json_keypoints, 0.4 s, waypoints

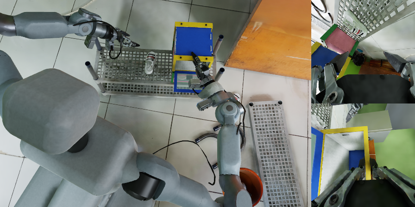R 543 -147 511, 61 80 -1, 1 1 100, 10. L 546 153 388, 45 -54 -71, 43 83 -36, 99. Camera 1 -248 1521, 26 13 -96, 46 -89 0
{"right": {"points": [470.1, -242.1, 512.6, 542.7, -146.8, 495.9, 543.0, -146.6, 526.4]}, "left": {"points": [491.6, 217.4, 473.4, 571.7, 201.6, 367.3, 520.5, 103.4, 409.5]}}

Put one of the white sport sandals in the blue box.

{"right": {"points": [470.8, -244.7, 508.3, 542.7, -148.9, 495.3, 543.2, -148.6, 515.2]}, "left": {"points": [491.8, 218.0, 473.1, 571.9, 202.2, 366.8, 520.4, 103.3, 409.9]}}
